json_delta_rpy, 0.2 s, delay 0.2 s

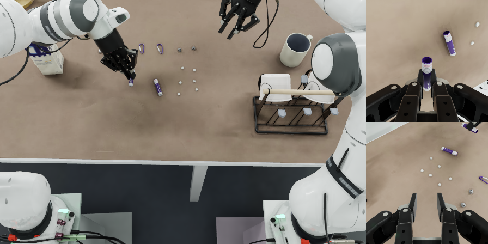R 540 -160 147, -57 49 -66, 66 75 -1, 33. L 424 143 71, -33 -38 -86, -10 -89 44, 12. Camera -146 -27 998, 40 0 -91, 2 -100 1

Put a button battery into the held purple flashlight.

{"right": {"grip": 0.37}, "left": {"position": {"x": 0.8, "y": -4.8, "z": 6.1}, "rotation": {"roll": -4.8, "pitch": -4.8, "yaw": -4.1}, "grip": 0.00}}
